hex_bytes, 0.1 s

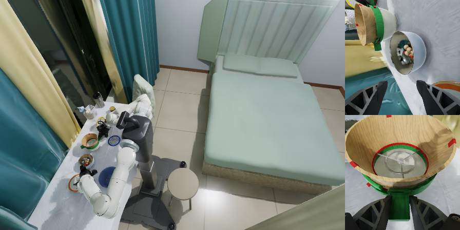R -670 1444 896, -59 71 -39, -54 0 84, 24. L -695 1380 568, -47 59 66, 24 80 -55, 41. Camera 1519, 0 78 63, 100 0 0

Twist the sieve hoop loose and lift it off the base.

800800800800800800FFB8247A38477C882383C7DC
